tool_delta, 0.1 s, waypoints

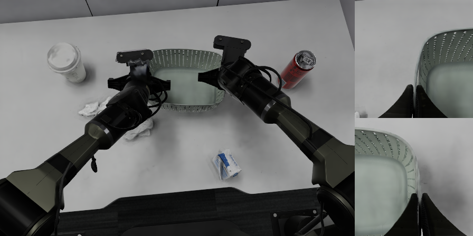R 123 712 302, 4 91 41, 100 -3 -5, 2. L -88 719 309, 0 78 62, 100 2 -3, 2. Camera 859, 0 96 26, 100 0 0

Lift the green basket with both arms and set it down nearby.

R517441533505500489498 L490444524507501491498
